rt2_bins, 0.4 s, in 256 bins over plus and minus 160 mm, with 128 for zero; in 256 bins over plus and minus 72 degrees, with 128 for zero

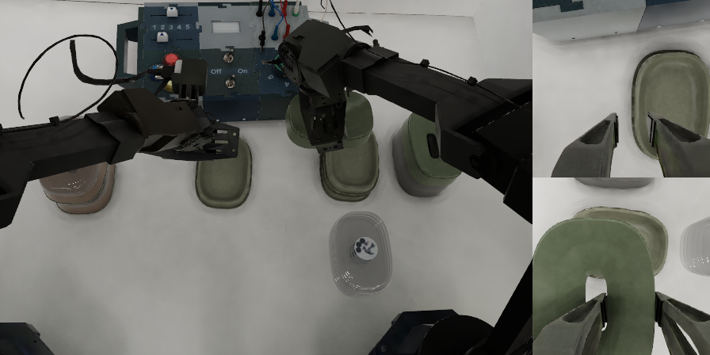R 354 -174 126, -9 -35 -93, -99 -1 10, 38. L 349 48 79, 32 0 -95, -7 -100 -2, 23. Camera 4 -2 767, 39 -9 -92, -4 -100 8

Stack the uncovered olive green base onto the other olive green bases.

0 130 76 128 127 128 65 153 128 130 118 128 128 128 165
